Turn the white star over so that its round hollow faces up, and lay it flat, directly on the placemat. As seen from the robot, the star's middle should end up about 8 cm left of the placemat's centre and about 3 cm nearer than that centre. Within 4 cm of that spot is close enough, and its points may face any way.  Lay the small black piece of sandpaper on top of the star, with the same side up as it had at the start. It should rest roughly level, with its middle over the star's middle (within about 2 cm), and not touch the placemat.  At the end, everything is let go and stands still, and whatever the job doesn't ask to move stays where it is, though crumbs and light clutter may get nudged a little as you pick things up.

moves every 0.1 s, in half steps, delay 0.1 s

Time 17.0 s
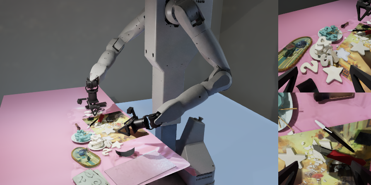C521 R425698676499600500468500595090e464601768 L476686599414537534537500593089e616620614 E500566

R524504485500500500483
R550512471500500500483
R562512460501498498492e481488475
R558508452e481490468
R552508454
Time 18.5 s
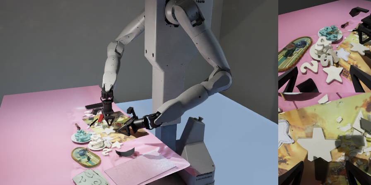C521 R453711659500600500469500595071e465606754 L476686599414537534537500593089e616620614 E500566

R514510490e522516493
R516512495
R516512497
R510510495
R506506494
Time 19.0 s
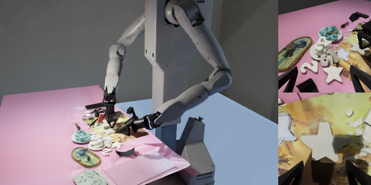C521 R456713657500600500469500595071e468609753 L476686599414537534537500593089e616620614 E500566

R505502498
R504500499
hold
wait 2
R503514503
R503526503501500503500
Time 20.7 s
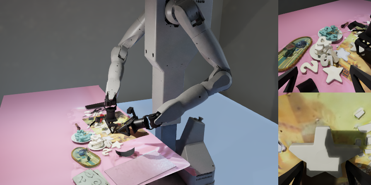C521 R456723658499600501469499595071e472612749 L476686599414537534537500593089e616620614 E500566

hold
hold
R501500498498500499460
R503500499498500499460
R501500504502500501460
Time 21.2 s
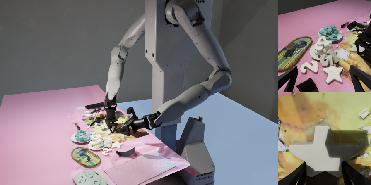C521 R456723657499600499469501595058e472612749 L476686599414537534537500593089e616620614 E500566

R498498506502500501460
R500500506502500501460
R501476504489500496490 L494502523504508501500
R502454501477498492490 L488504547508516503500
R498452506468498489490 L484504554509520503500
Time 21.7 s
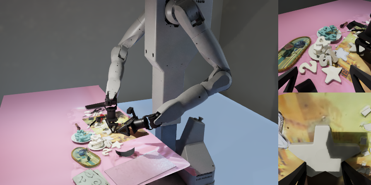C521 R459720656502600492468508594058e472611753 L476688604416536539541497591089e615621614 E500566

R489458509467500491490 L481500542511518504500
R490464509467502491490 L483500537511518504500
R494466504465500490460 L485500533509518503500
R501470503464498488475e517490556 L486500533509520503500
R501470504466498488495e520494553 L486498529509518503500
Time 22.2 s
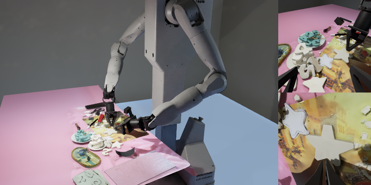C521 R458712656511592462469540586000e471608767 L473688615423529557556490582089e609623613 E500566

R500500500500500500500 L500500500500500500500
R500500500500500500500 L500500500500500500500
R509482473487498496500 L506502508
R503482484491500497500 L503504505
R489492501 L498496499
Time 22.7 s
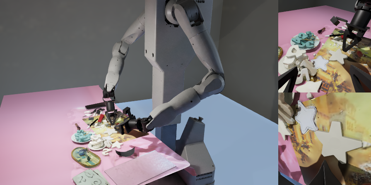C521 R459711656514588455470547583000e474608771 L472690617425528560559488580089e606624611 E500566

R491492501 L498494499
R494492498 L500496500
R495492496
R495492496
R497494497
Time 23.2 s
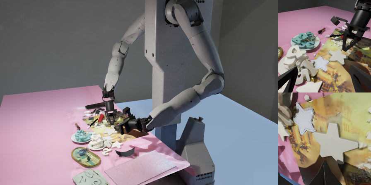C521 R458711656513589456470546584000e474608771 L472689617425528560559489580089e606624611 E500566

R498496499
R500496500
R501498498513500504540
R501500498527502509540
R504496487528502510540
R510488472527500509540
R509492480529500508528
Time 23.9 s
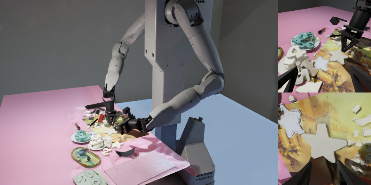C521 R457712658506597476470525592060e473609766 L472689617425528560559489580089e606624611 E500566

R508496484529500508512
R506498487528500510500
R504500489528500510500 L498496499
R506504487515500505500
R489502488507500504500e477486467
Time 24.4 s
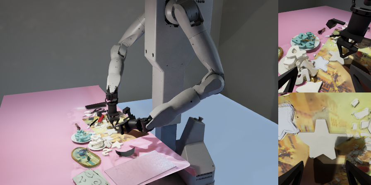C521 R462714657501600499469501595071e470610755 L472689617425528560559489580089e606624611 E500566

R480502489
R492510497
R500514500
R503508499
R508502496e513508498
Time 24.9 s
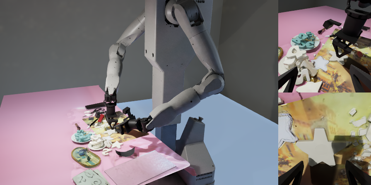C521 R457715657499600500471500596071e468609751 L472689617425528560559489580089e606624611 E500566

R506500496e511506498
R509502499
R507500498
R503498497
R503498499
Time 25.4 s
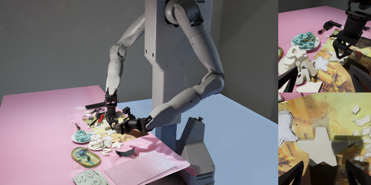C521 R458715656499600499471500596071e470610751 L472689617425528560559489580089e606624611 E500566

hold
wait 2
R504510501502498501500
R508518501
R509520499
R509512497
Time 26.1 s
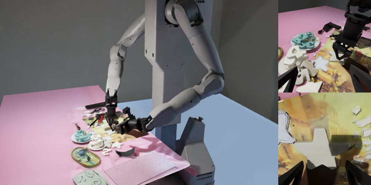C521 R458718656498600501470499595071e470611750 L472689617425528560559489580089e606624611 E500566

R507510498
R503510497500498500500
R504514499e516510495
R507514498e518512496
R511516498
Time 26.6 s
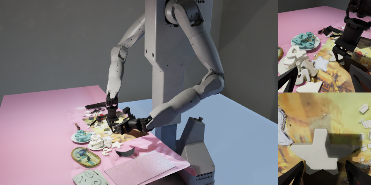C521 R458721656498600501469498595071e472612748 L472689617425528560559489580089e606624611 E500566

R507510498
R503502497
hold
R501498496
R501498496
R501498496
R503498497
R503498497
R501498496
hold
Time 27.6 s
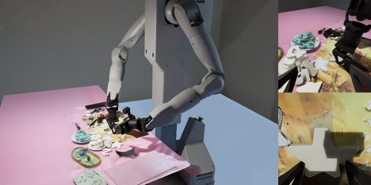C521 R459723656498600501469499595071e473613748 L472689617425528560559489580089e606624611 E500566

hold
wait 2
R502498501501500498460
R502498501501500498460
R498496506502500501460
R497498508502500501460
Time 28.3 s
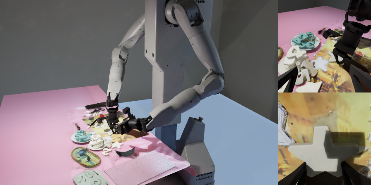C521 R460723655499600500469500595058e473613748 L472689617425528560559489580089e606624611 E500566

R498498506502500501460
R499474504489500496490 L497498516502504501500
R499452502477500492490 L492498531506510502500
R495452509470500490490 L488500534508512501500
R485462512467500491490 L487500527506512500500
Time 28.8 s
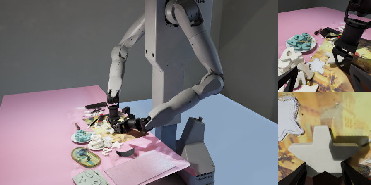C521 R462717654505599486468515594058e473611756 L471689621429526565564486576089e603624611 E500566

R489468513465500490490 L488498523506512502500
R490470511467500491490 L489498526508512503500
R497472509467500491490 L490500522508510501500
R497472508465500490490e519492555 L490500524508510501500
R496472507465500490490e521494549 L490498524508512503500
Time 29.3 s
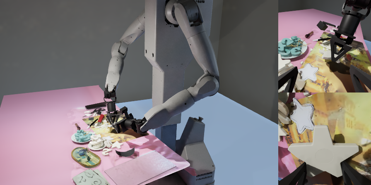C521 R461710655513590459470543585058e472607769 L470690626435521573571483568089e598626610 E500566

R500478513468500489490 L490498522506512502500
R502480513468498489490 L489498520506512502500
R499478510467500491490 L491498520508512503500
R493476508467500491490 L490498522508510501500
R491474508467500491490 L490498524506510500500
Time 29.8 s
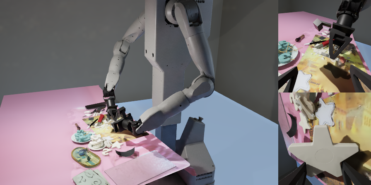C521 R462703655523568430476573564058e476607779 L468690632444515582579480558089e590628610 E500566

R491476508467500491490 L490498522506512500500
R494476506467500491490e520506511 L490498522508512503500
R495476509468500489490e521508507 L489498521508512503500
R501476509466500488490 L490498524508512501500
R501478509468498489490 L489498526508512501500
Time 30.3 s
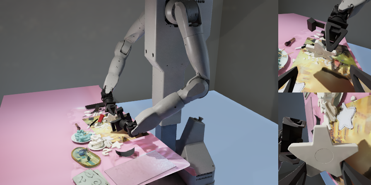C521 R461696655528540413483591537058e480608781 L467690638454509588585477547089e583629610 E500566

R498476506467500491490 L487498525508510503500
R499472502467500491490 L487498527506510502500
R502472501469498492490 L487496525506510502500
R503480499479498493490 L491496520504508501500
R501482498487500496490 L491498514504504501500
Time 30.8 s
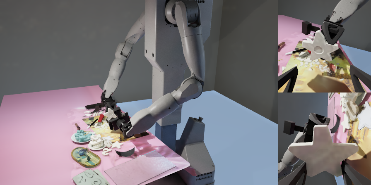C521 R461691657531514406491599512058e481610780 L464690643462504593589476538089e576630611 E500566

R498480499486500497490 L495498515504504501500
R497480501486500497490 L496500518503504499500
R497482501486500497490 L495498520503504499500
R500480500486500497490e511508493 L494498517504504501500
R500484500491500497490 L496498513
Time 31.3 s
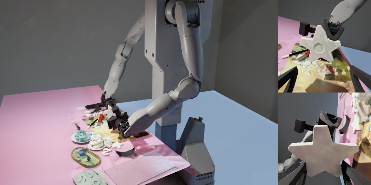C521 R462687658532503405494600501058e482611778 L464690646466502594591475534089e573630612 E500566

R503490499 L495498509
R499494497 L498498506
R497492497
R497490497
R498492499
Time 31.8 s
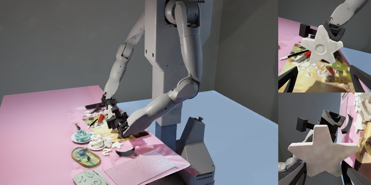C521 R462687658532500405495600499058e483612778 L463690647466501594591475533089e571631613 E500566

R498496499
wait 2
R500496500
hold
L492498518499502504484
L485498533497504508484
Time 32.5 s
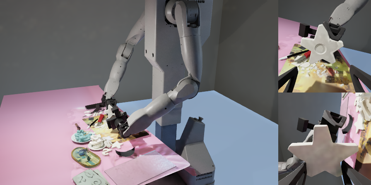C521 R462687658532500405496600499058e483612778 L463690648466501594591476533081e571631614 E500566

L480496540499504508492
L484494522
L487496513
L491498514
L493500515
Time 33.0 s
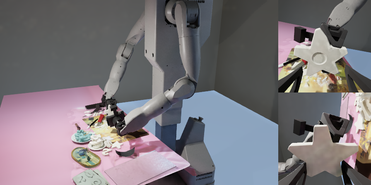C521 R462687658532500405496600499058e483612778 L460690655468500595593479531072e568631617 E500566

L493498515
L490498516499500502500
L491496514
L491496514
L493496508
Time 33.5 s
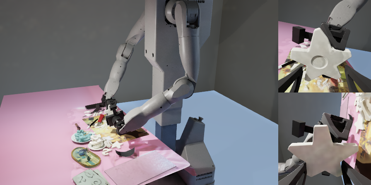C521 R462687658532500405496600499058e483612778 L459690658468500595593480531072e567632618 E500566

L496496505
L496496501
L496498499
L498498499
L498496499
L498496499
hold
L501498498500500500460
L500498500500500500460
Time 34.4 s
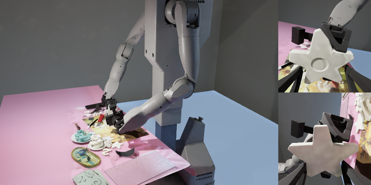C521 R462687658532500405496600498058e483612778 L458690659468500595593480532059e566632619 E500566

L500496500500500500460
L500496500500500500460
L500498500500500500460
hold
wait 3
R500498500500500500519
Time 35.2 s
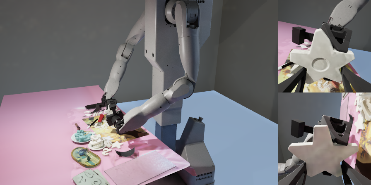C521 R462687658532500405496600498058e484612778 L458690659468500595593480532059e566632619 E500566

R500498500500500500519
R500498500500500500517
hold
hold
hold
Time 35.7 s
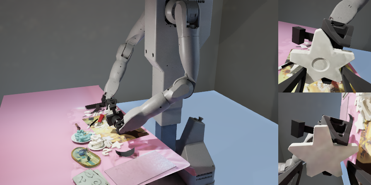C521 R462687658532500405496600498075e483611779 L458690659468500595593480531059e567632619 E500566

hold
R496498511
R492496523
R479500544506500502500 L509504499488504498490
R467506565513502504500 L516510495478506497490
R460504567515502505500 L519510494475506498490
R460506562526504505500 L523516487472504497490
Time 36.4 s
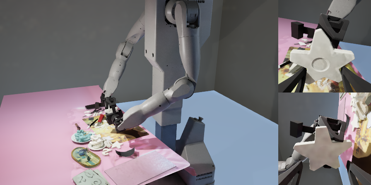C521 R458688668531506405494600504075e483608784 L459691660471511595594484530059e569631616 E500566

R459508554534506505500 L527520488466506495490
R459498545533506507500e502466551 L528518493462508494490
R457502545537506508500e503468547 L522514493464506494490
R465504541536506506500 L518510491463506496490
R476508540537506504500 L520512492463508496490
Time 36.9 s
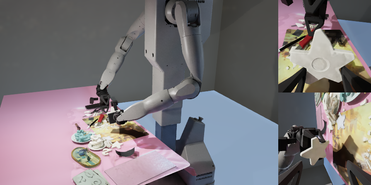C521 R447690678525535410489594534075e482601794 L463696659476540589594488531059e575630610 E500566

R473510535538506506500 L520512492463508496490
R471504530536506506500 L518512491463506496490
R467502529535506508500 L516512491464506494490
R461500527535506508500 L515510492464508494490
R463502528535506508500 L513512492463508496490
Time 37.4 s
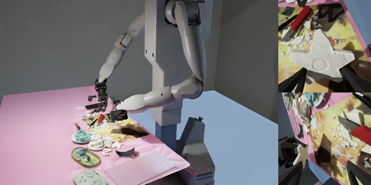C521 R442695687518566427488575565075e480595800 L468701658485568572596492527059e577628604 E500566

R464504526535506508500 L506506489463506498490
R464506524535506508500 L506508489463506496490
R463508521535506508500 L509508492463508496490
R463510521535506508500 L509510492463508496490
R466510514534504505500 L508508490465506497490
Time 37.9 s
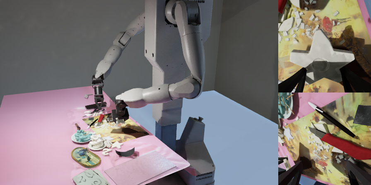C521 R432699696509588454488547587075e477594799 L471705657492589545597497523059e575627601 E500566

R465514516534504505500 L508510490465506497490
R464518519535506508500e496524461 L510512491463508496490
R463526521537506508500e498530455 L510516491464508494490
R469534517532506505500 L503514491468506495490
R489528509521502501500 L499510491477502499490
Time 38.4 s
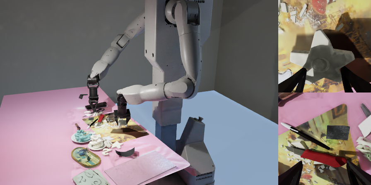C521 R421705703501599488492512599075e474598790 L475711654499599512599499516059e569627600 E500566

R489522502510502501500 L499512497487502500490
R489524507508502503500 L505518497492502497490
R484524511508502503500 L508522494494500498490e506506521
R492520506 L505516497494500498490e509506524
R494514500504500501500 L509512505
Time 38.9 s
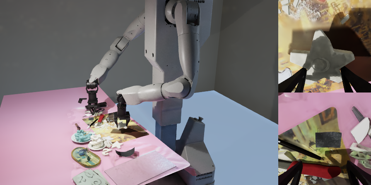C521 R419711705500600494493506600075e473601784 L474714653499600504599501516059e566627602 E500566

R494512500 L513512506499502497490
R494510500504500501500 L510512501496502499490
R493510502 L509512499
R496510501504500501500 L506512500496500499490
R495508503 L504508501e508504520
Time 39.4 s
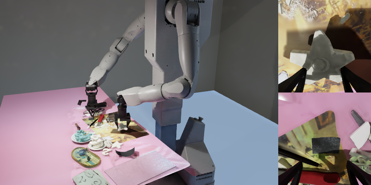C521 R418715706499600497494503600075e473602781 L475717653500600501599500515059e567628605 E500566

L504504499e509504518
L508502507
R498496499 L508500503
L506500500
L506500500
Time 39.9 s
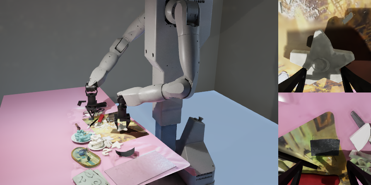C521 R418716706499600498494502600075e473603780 L475717653499600500599501515059e567629607 E500566

L504500499
hold
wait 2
R498510499501500498493 L498508499
R494520498501500498493 L494514500
R495524496 L491516501
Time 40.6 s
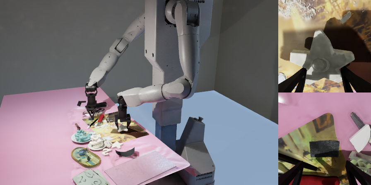C521 R417718706499600499494501600068e472603779 L476720653501600500599499515059e567629607 E500566

R500512494 L490504505
R501510498 L492504506
R497510501 L493506502
R499514502 L491508501
R501514498 L491506501e500502519
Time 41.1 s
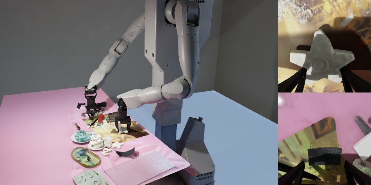C521 R416721706499600499494501600068e472605775 L476723653501600500599499514059e567630609 E500566

R501512496 L489504501e499502521
R501510498 L492504504
R502504501 L499502504
hold
hold
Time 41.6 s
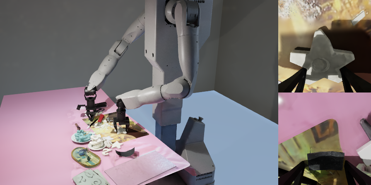C521 R416723705500600498493502600068e472606774 L474723653500600500599500515059e566630611 E500566

hold
R502500501500500500495 L499500502500500500522
R500500500500500500495 L499500502500500500522
R500498500498500499492 L501500503501500498519
R501498498500500500492 L508500501
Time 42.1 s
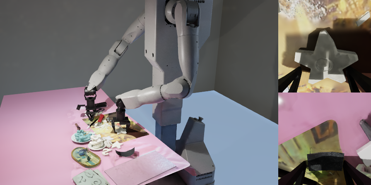C521 R415723705500600498493502600061e472606774 L472723653498600500599502515079e566630612 E500566

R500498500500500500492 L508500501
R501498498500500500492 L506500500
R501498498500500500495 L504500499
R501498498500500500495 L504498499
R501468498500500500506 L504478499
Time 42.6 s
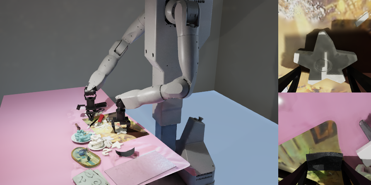C521 R415723705500600498493502600056e472605775 L473723653500600500599500515079e566630610 E500566

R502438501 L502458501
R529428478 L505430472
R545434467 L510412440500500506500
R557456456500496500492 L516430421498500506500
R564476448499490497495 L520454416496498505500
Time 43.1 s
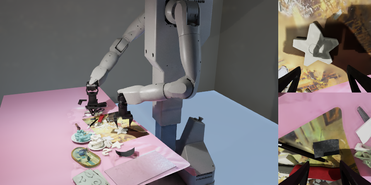C521 R423709698499600498493502600048e473603780 L478710647502600502599498514079e571628604 E500566

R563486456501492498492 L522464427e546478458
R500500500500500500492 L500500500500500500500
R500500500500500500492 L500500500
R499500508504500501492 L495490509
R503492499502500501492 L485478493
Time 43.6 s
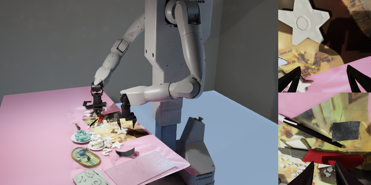C521 R430710694500600499490501599032e474605779 L484709643504600503599495514079e577626598 E500566

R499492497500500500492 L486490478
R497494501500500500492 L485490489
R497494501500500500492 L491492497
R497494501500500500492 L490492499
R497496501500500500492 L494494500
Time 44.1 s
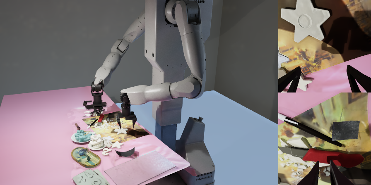C521 R430710693500600499490501599017e474605779 L483709640504600501599496515079e577625597 E500566

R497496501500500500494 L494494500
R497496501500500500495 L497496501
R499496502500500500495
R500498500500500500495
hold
